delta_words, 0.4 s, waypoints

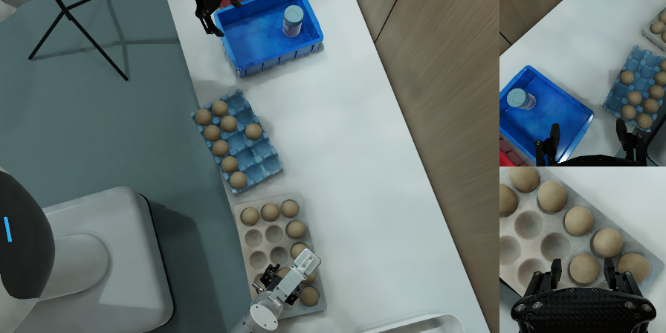R 81 1149 14, 31 87 39, 78 0 -62, 49. L -51 968 563, 57 77 -30, -48 0 -88, 71. Camera 1230, 0 97 23, 100 0 0

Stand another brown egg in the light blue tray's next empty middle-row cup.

R right 1 down 33 tipaway 0 open 1 L right 0
